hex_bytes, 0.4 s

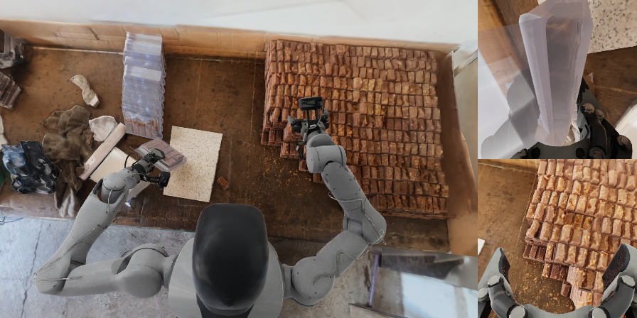R 235 960 397, -7 57 82, 99 -3 11, 121. L -340 1171 293, 45 63 63, -36 78 -51, 35. Camera 1290, 0 97 23, 100 0 0

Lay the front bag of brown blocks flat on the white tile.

80080080080080080000095874B99C8E89C8934FFF
